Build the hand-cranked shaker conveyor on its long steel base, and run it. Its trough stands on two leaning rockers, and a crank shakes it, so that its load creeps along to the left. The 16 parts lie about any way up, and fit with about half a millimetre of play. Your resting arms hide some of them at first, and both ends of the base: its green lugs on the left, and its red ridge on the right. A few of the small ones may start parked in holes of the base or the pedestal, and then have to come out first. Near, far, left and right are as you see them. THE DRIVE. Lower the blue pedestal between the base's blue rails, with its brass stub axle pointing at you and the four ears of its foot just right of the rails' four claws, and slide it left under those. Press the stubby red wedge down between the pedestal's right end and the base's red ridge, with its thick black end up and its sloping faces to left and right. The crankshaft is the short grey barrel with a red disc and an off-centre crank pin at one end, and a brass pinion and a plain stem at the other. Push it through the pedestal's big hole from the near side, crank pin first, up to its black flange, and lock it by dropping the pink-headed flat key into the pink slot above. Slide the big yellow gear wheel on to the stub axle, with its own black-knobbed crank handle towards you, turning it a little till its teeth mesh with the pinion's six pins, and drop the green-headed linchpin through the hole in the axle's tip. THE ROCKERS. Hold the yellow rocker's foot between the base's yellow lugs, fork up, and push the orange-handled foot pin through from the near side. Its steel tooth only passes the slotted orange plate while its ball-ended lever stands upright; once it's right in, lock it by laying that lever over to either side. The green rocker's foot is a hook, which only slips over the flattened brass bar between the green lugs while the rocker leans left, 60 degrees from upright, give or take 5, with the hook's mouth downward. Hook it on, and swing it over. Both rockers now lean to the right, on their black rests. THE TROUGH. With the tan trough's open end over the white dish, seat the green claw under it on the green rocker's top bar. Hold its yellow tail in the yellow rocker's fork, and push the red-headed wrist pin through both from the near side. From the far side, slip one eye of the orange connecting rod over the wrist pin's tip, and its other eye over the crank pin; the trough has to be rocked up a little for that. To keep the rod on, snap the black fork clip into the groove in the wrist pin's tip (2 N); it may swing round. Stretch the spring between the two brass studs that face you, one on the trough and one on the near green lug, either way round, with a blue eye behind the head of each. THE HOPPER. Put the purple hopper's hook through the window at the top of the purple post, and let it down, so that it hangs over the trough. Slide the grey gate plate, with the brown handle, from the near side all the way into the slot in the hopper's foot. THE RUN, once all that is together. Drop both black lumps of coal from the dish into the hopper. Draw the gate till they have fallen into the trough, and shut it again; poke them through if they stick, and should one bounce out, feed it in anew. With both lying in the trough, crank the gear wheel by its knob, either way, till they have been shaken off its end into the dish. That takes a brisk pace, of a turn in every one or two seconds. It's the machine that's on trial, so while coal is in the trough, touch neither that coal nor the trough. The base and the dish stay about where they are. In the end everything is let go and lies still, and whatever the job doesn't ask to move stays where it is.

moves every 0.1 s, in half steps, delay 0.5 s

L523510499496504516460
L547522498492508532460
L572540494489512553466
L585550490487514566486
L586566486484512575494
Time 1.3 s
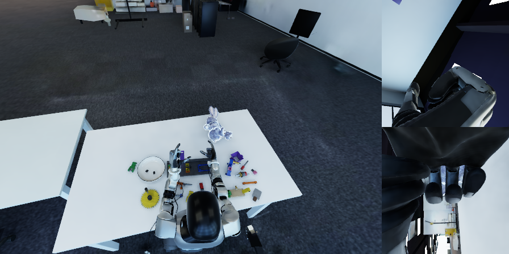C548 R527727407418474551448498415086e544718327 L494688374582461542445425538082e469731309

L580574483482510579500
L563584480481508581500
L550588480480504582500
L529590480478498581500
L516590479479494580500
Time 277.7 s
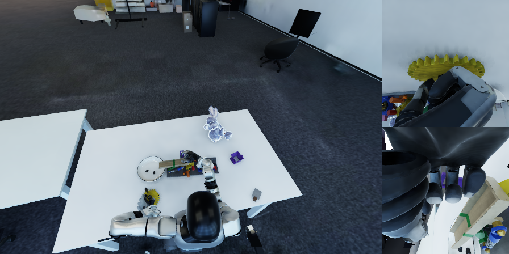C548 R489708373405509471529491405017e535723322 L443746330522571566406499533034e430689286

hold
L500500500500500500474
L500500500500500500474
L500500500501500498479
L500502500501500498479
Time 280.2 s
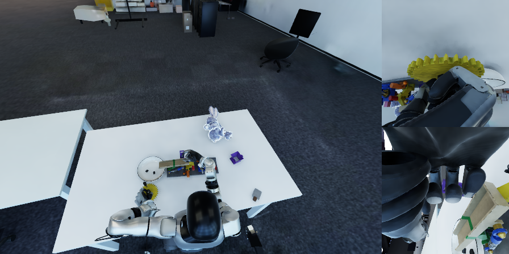C548 R495704375403499474526489404017e537723322 L444735339532563570410498543024e431679286

R610500495505526532500 L630416505539584503490
R593496492507522524500 L628424491539584508490
R569494490506516517500 L619438474541584516490
R557492488506512515500 L613448464541582520490
R532494492504506509500 L601466453542578528490
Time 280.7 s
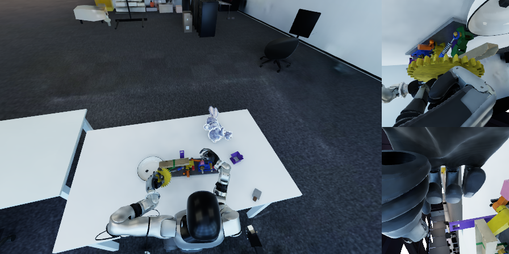C548 R524704378407462496509489401017e542728318 L467716351571540558443484580024e432678287

R515496494 L593476448544576531490
R502498496 L581494449546572537490
R499498497 L573506451548568540490
R497498496 L563524460552560547490
R497498496 L557538467554554551490
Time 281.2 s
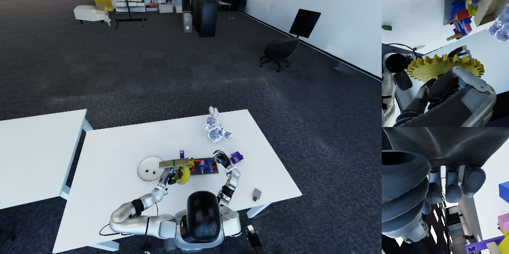C548 R539704377414450507497492400017e545730315 L493703346592537515502457590024e431683292

L553550483560546553490
L549558498562540553490
L551562519569528554490
L553566536571520553490
L559560558578506550490
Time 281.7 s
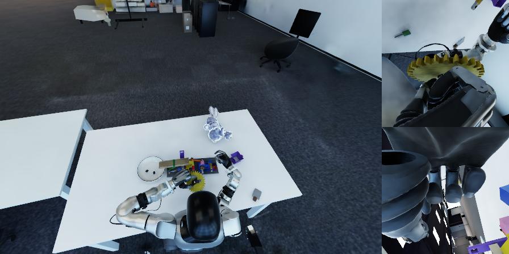C548 R540704377414449507496492400017e545730315 L510705334577563488558440555024e433692302

L562558573580498546490
L566548584582486538490
L565540589582478534490e596540546
L551530581572472523490
L538520571562472516490
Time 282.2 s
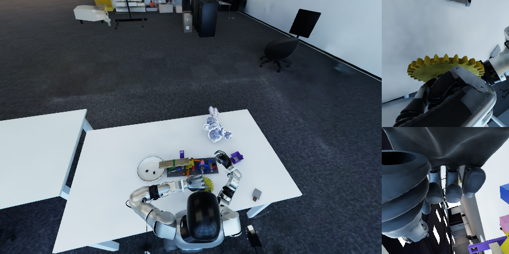C548 R540704376414449506497493400017e545730315 L524720338542589516590457506024e446700318

L522514555547476510490
L515510543537480507490
L509500525524488502490
L507492513514494499490
L506486506507498495490
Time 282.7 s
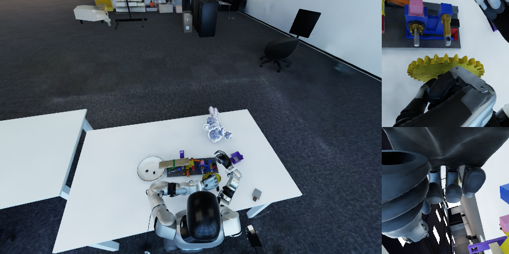C548 R540704376414449506497493400017e545730315 L535730351518578559597476502024e461707327

L510484503504500493490
L511484501503500495490
L511482501503502495490
L509484500503502495490
L506488501
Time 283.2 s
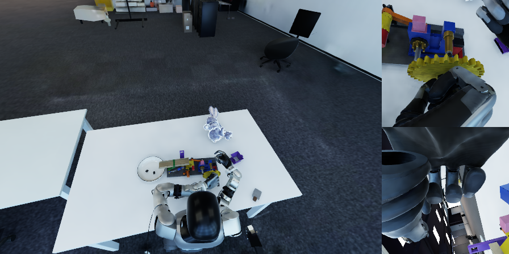C548 R540704376414449506497493400017e545730315 L536733356508569572598481507024e466710327

L504494500
L502496501
hold
hold
hold
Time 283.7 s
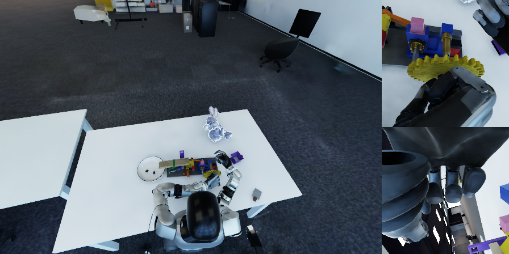C548 R540704376414449506497493400017e545730315 L537732356510568572597479507024e466710327

hold
R504496500 L497500505496500498490
R509490500 L496500511493500496490
R511488501 L496500516489498496490
R508490502 L495504513489498499490
R511490501 L499504506494500499490
R511488501 L499504502
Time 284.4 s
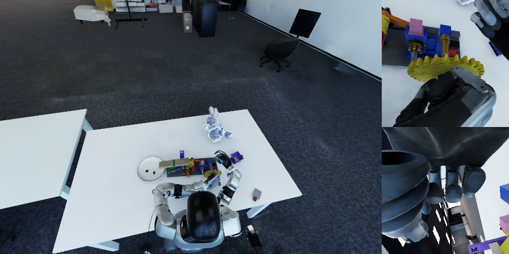C548 R540704376414450506497493400017e545730315 L538731356511568573597478506024e466710327

R512486502
R508490502
R506494501 L497504501
hold
hold
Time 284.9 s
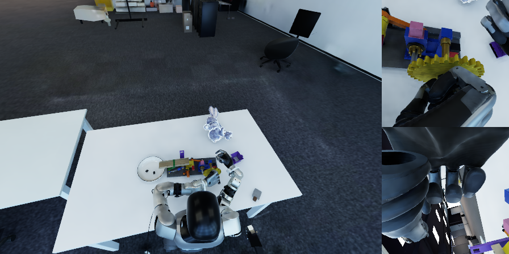C548 R542702376413450506497493400017e547730316 L537731359513571570597476507024e466709328

hold
hold
L498502504
L499502506
L499502511
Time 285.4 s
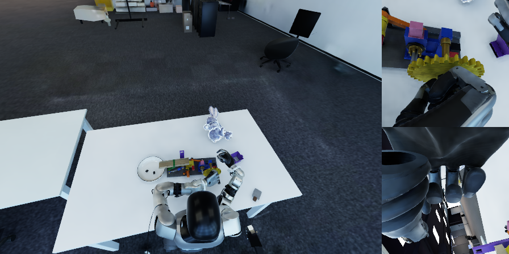C548 R543701376414450506497493400017e548729317 L537731359513571569597476507024e466709328

L499500513
L500498509
L501498503
hold
hold
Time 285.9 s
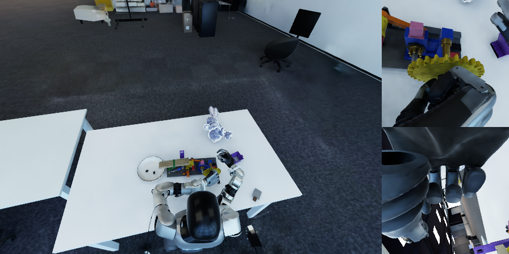C548 R543700377414449506497493400017e548729317 L537731359512571569597476508024e466709328

L500498504
L499498506
L499498511499500502490
L498498515
L499498513
L499498513501498503490
L498498515
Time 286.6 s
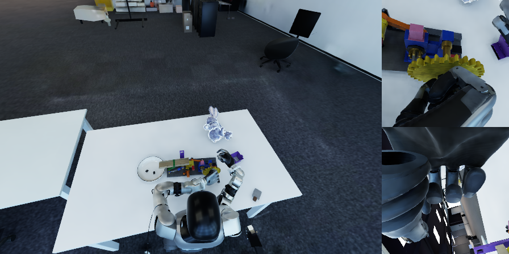C548 R543700377414449506497493400017e548729317 L537731361513571569597476507024e466709328

L499500513
L499500513
L498498515501498503490
L498500512
L498500515
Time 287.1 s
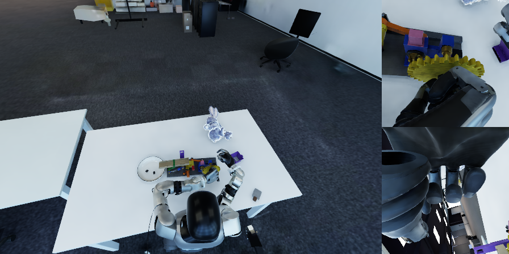C548 R543700377414449506497493400017e548729317 L536731364511572569597477508024e466708328

L498500517499496502490
L498500515
L497498514501498503490
L498498515
L497500514
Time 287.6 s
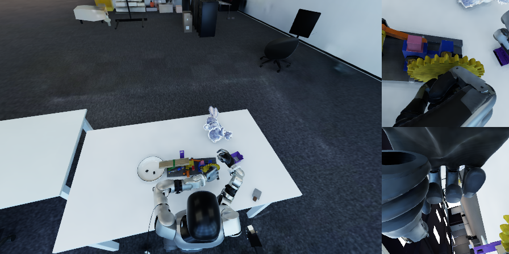C548 R543700377414449506497493400017e548729317 L536731366510571569597478508024e467707329

L498498517501496503490
L498500517
L497500514
L497500510
L500500500500500500490
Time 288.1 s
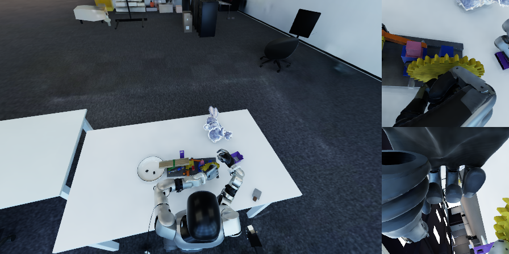C548 R543700377414449506497493400017e548729317 L536731369509571570598480508024e468706329

hold
hold
hold
L498500504
L497500505
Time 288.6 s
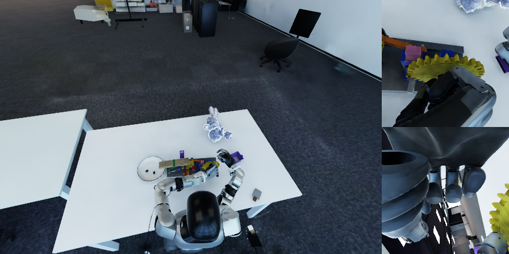C548 R543700377414449506497493400017e548729317 L536731370508571570598480509024e468706330

L498500508
L498500508
L499500506
L498500504
L498500504
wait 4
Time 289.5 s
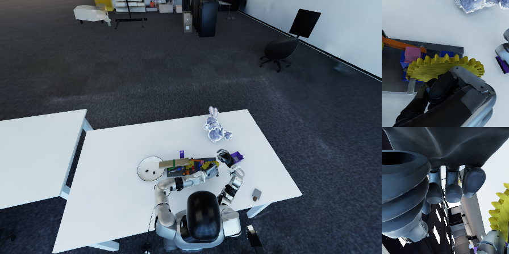C548 R543700377414449506497493400017e548729317 L536731371508571570598480508024e469706330

hold
L498498504500498500516
L498500504500498500516
L498498504500498500513
hold
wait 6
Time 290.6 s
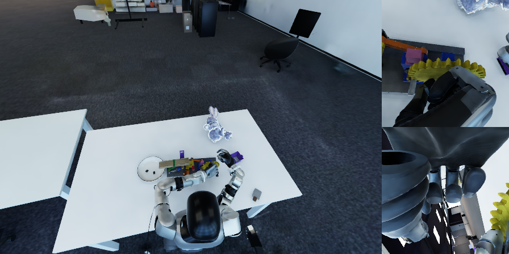C548 R543700377414449506497493400017e548729317 L536731371507571570598481510032e468706330

hold
L503500486
L502500471
L505502453
L505504446
L499486456497498494500
L492464473493494484500
L466438500481480464500
L446424516471470445500
R495502493507500483500 L415420538468460434500
R493504484516500468500 L399420547471458429500
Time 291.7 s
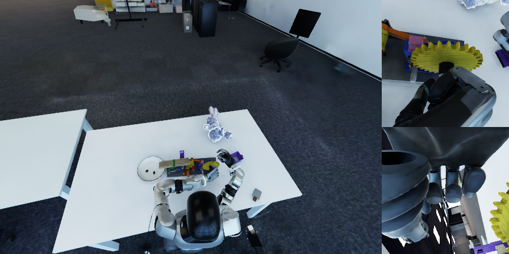C548 R543700377414449506497493400017e548729317 L536730364507572569597480511032e466707329

R479506468528494445500 L382430552479456431500
R471506457535490432500 L374438550486456435500
R460512444539482425500 L367450543493456442500
R453518435537476425500 L360458539498454446500
R452534430535470424500 L356466530501454453500e460520444
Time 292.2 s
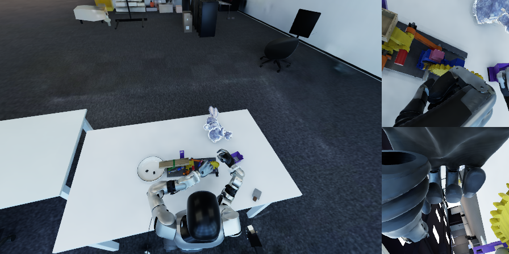C548 R542700375409459503497499400017e550730316 L519715371520579558575449543032e455708323

R453544428533466424500 L353470526504454456500
R456562426530462425500 L351476518508454461500
R459574425527460426500 L345482513508452465500
R467594423524458427500e543506451 L343494503508450468500
R474606419522456427500e548504446 L343498498509450471500
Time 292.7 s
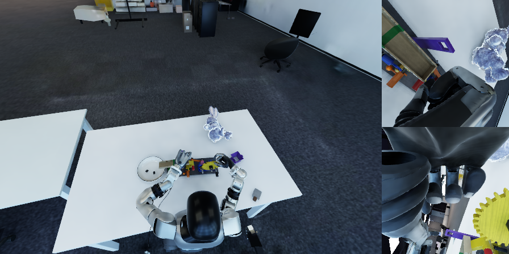C548 R534703363402507484517520404017e555731311 L491707379530573561534432565032e444710313

R483612420520456435500 L344510489509450475500
R483606422517454448500 L344518485508448477500
R494594437513464459500 L349532476506446481500
R497580448510470469500 L352544471506444481500
R499562461507480479500e518496467 L366564465500446484500
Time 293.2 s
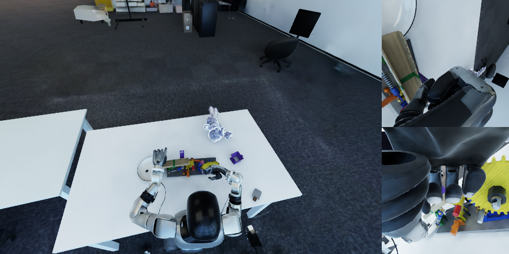C548 R526724344435564460561513422017e562733302 L455706381522562575486426565032e438714301

R501552469504486484500e518494471 L379578463496448486500
R503532481502494492500 L408582468491458491500
R501514494 L433582472489466494500
R506506501 L461572481489476499500
R507504504 L475566484488480500500
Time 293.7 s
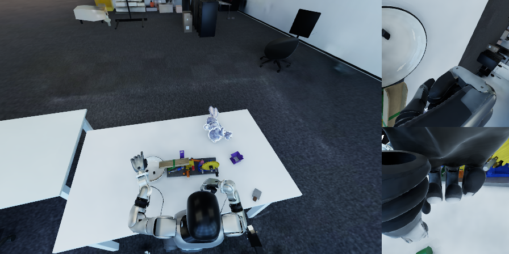C548 R523740332463580452580501440017e566734294 L426713377502557582453428551032e438718295

R507504504 L491540491492490502500
R507504504 L498520495494496503500
R505502503 L502506496497502505500
R504502502 L504506497497502505500
L505506498497504505500
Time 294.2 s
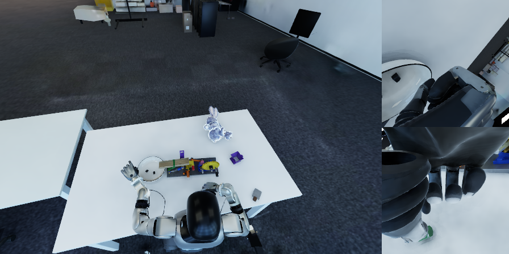C548 R523744329468582452583499444017e568733292 L412729372486562577435435540032e441722294

L505506498497504505500
L503504499497502505500
hold
hold
hold
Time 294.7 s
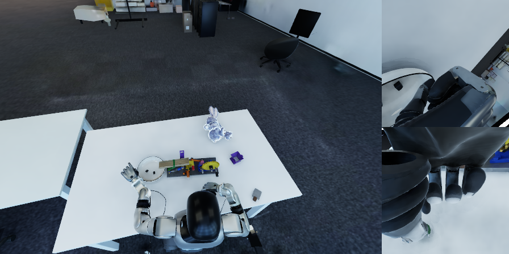C548 R524744329468582452582499442017e568733291 L412731371484563576434435539032e442723295

hold
R497504496
R497508494
R493512492
R493512492
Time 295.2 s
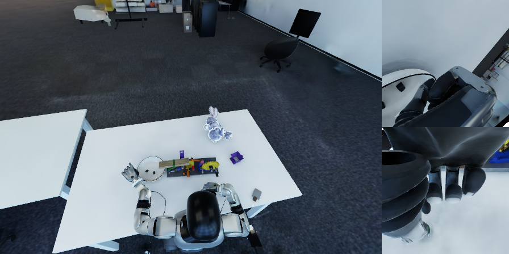C548 R524744329468582452582499442017e568734291 L412731371483563576436435540032e442723294

R491514491
R491514491
R491514491
R495510493
R495510493
R493512492
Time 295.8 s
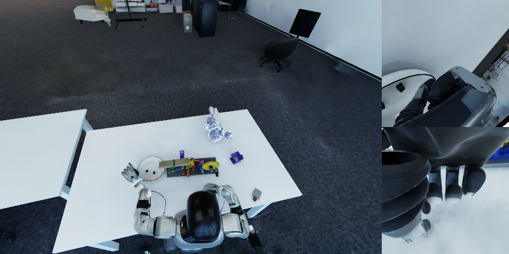C548 R523747328467582453581499442017e568734289 L412731371483563576436435540032e442723294

R493512492
R496506495
R497502496
R496502498
hold
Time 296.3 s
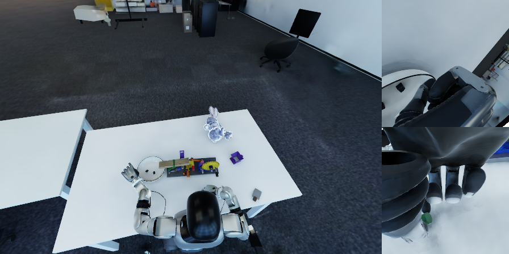C548 R522749327467582453581499442017e567734287 L412731371483563576436435540032e442723294

R496502498
hold
hold
hold
R500500500502498501496
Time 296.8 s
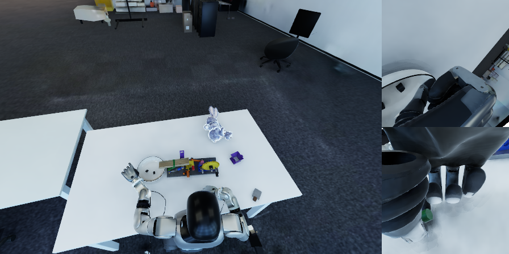C548 R522750326468582453581499442017e567735287 L412731371483563576436435540032e442723294

hold
hold
hold
R500500500500500500485
R500500500500500500485
R500500500500500500492
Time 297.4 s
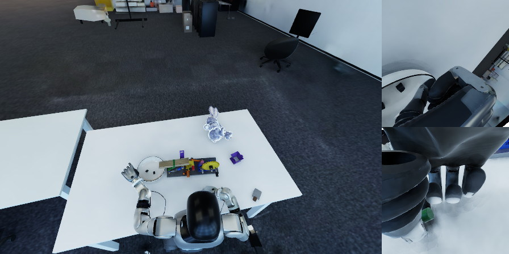C548 R521750326468582453582499443017e567735287 L412731371483563576436435540032e442723294

R500500500500500500492
R500500500500500500492
R500486500
R500474500
R501454498
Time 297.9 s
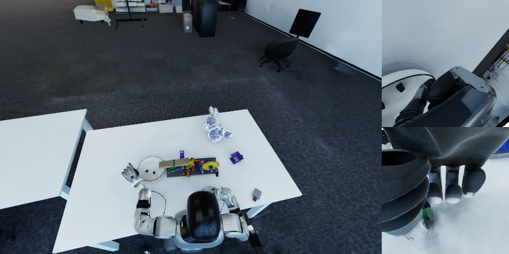C548 R521750326468582453582499443012e567735287 L412731371483563576436435540032e442723294

R503444499
R501458498
R501480498
R501496498
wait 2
R505496521514502496492
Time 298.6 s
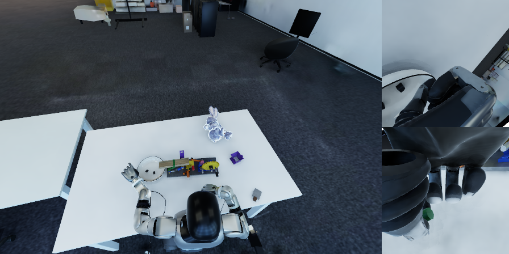C548 R521742326468582453582500443012e567734289 L412731371483563576436435540032e442723294

R505496544529504493492
R512488577552504488492
R516484596566504484492
R520470605577500481492
R521462603581496481492
R523454595582488476492
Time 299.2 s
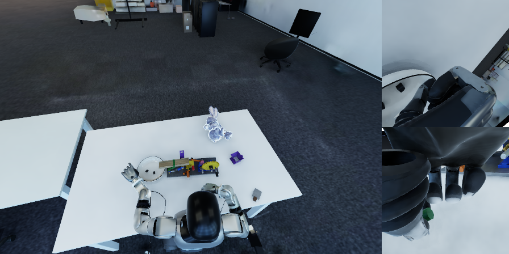C548 R521740330469587462582505443012e568733293 L412731371483563576436435540032e442723294

R522448588580482475492
R524446577577474472492
R527444567575470468492
R532450554566468463492
R537456545559466459492
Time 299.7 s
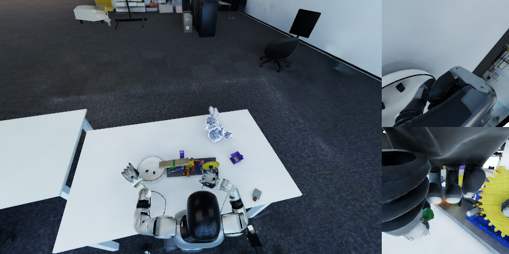C548 R524733350479597511585524453012e569730301 L412732371483563576436435540032e442723294

R541470534544470462492
R543482526534476464492
R539496517523482471492
R536506513518488476492
R524506511510494485492e524478490
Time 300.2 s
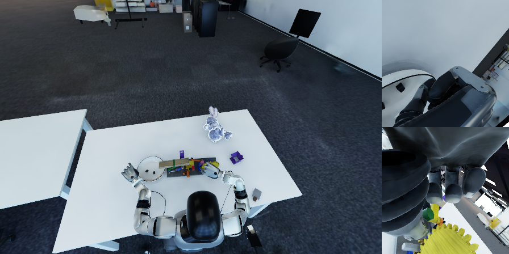C548 R528720363489581558597520490012e572723310 L412732371483563576436435540032e442723294

R514502508504498493492e517484494
R505496507
R502496505
R503494506
R503492506
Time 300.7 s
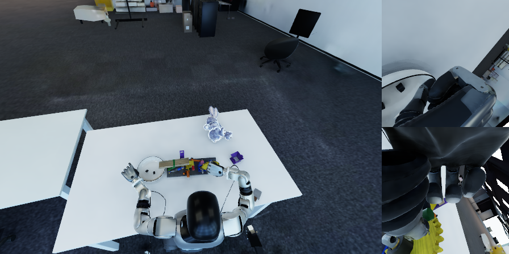C548 R536720366496571570600499507012e576717313 L412732371483563576436435540032e442723294

R504494505
R504496502
R504498502
hold
hold
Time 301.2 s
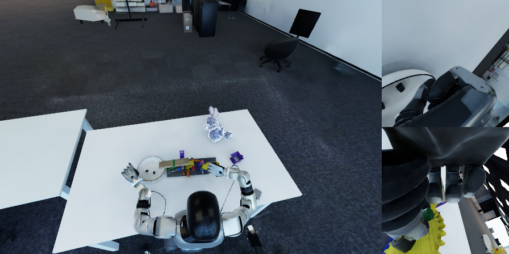C548 R535719367495571570600500507012e577715312 L412732371483563576436435540032e442723294

hold
R500506500
R500512500501502498492
R500516500500500496492
R496512498
R495510497e508494493
R496506498e508494493
R495506497
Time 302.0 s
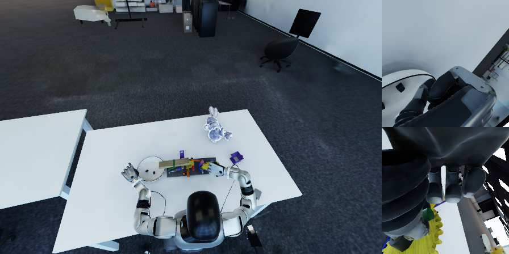C548 R536720367496571570600500506012e578715312 L412732371483563576436435540032e442723294

R491504495
R494504494
R496504495
R497502496
hold
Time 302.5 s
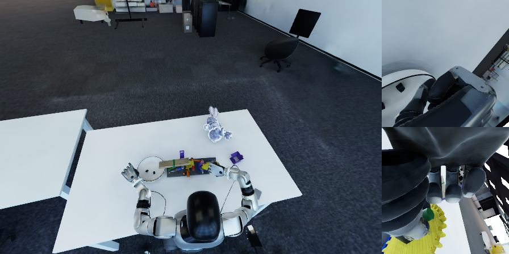C548 R537721368498570571600497505012e578715311 L412732371483563576436435540032e442723294

hold
hold
hold
R502504501
R500508500
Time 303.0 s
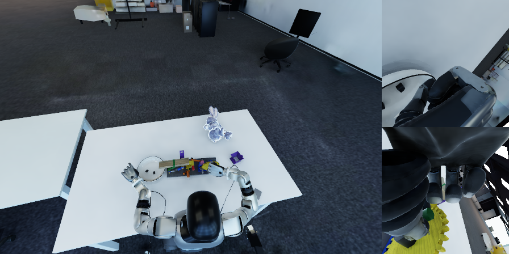C548 R536721367497571571600498506012e578715311 L412732371483563576436435540032e442723294

R501510503
R503512504
R501508503
R501504503e507494495
Re506492497
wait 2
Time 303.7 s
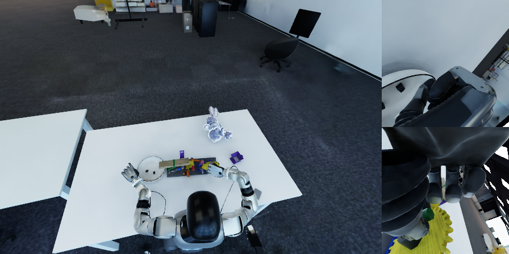C548 R536723366496571570600498507012e579715310 L412732371483563576436435540032e442723294

hold
R502500501
R502504501
R502508501
R502512501
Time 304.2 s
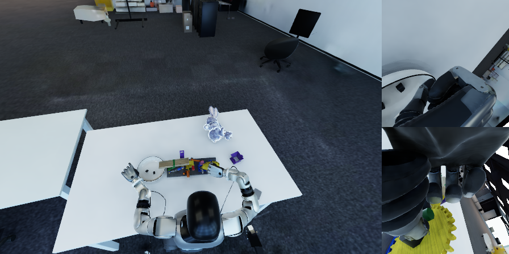C548 R536724367497571570600498507012e579715309 L412732371483563576436435540032e442723294

R500516500498500499492
R502516501e511488492
R499516502e513486493
R499516502498502499492
R500518500
R502514501
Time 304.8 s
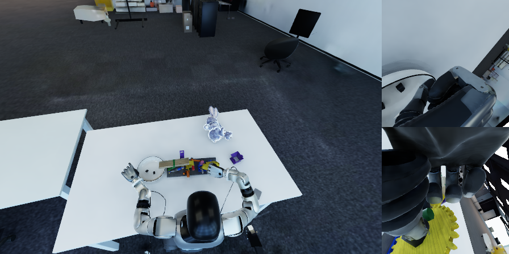C548 R536725367496571570600498507012e580715309 L412732371483563576436435540032e442723294

R502510501
R502504501e504492500
R500504500e504492500
R500504500
R500504500
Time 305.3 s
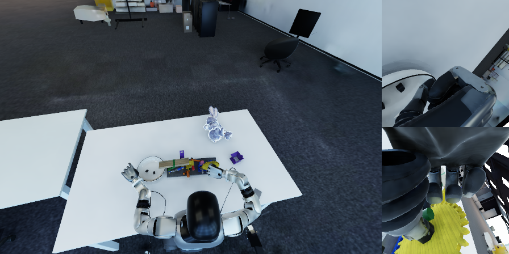C548 R536728367497572569600498506012e581714308 L412732371483563576436435540032e442723294

R500500500
hold
hold
hold
hold
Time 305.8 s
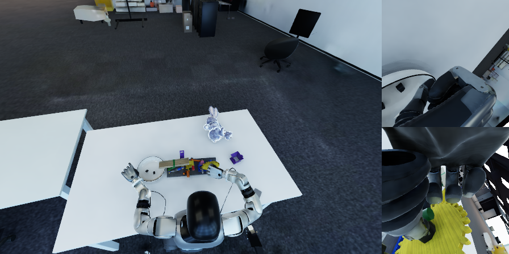C548 R536728367497571570600498506012e581713307 L412732371483563576436435540032e442723294

R500500500500500500519
R500500500500500500519
R500500500502500501512
hold
hold
hold
